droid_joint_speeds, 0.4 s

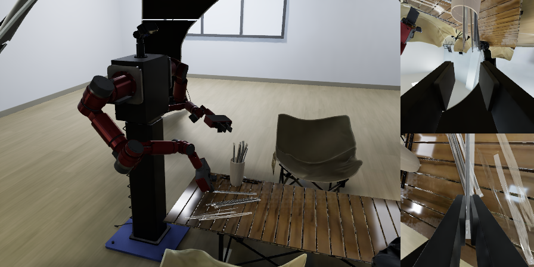R joints 143 -77 6 71 52 -49 -133, 459 -175 104, 28 37 -89, 31 -91 -28, 4. L joints -71 -66 134 -119 33 14 133, 425 218 286, 75 -63 -21, 61 78 -16, 31. Camera 952 -1674 976, -32 88 -34, 94 34 0

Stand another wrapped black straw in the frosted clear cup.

[0.11, -0.12, 0.23, -0.08, 0.36, -0.14, 0.30, 0.96, 0.00, 0.00, 0.00, 0.00, 0.00, 0.00, 0.00, 0.62]
